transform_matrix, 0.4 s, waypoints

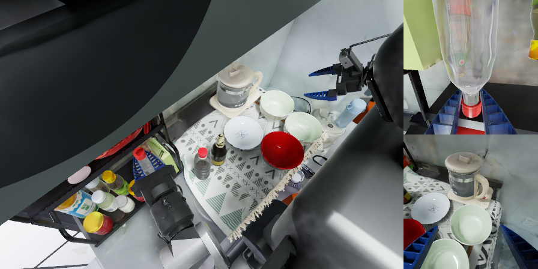R 250 -409 218, 77 32 -55, 39 -92 1, 102. L 430 215 230, 98 -17 -5, 17 99 0, 29. Camera 130 255 771, 37 -35 -86, -68 -73 0
right matrix: 0.506 0.393 0.767 0.250 0.225 -0.919 0.322 -0.409 0.832 0.010 -0.554 0.218; gripper: 0.102
left matrix: -0.051 0.168 0.984 0.430 0.007 0.986 -0.168 0.215 -0.999 -0.001 -0.052 0.230; gripper: 0.029

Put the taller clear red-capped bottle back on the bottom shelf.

left matrix: -0.056 0.175 0.983 0.431 0.010 0.985 -0.175 0.212 -0.998 0.000 -0.057 0.225; gripper: 0.014
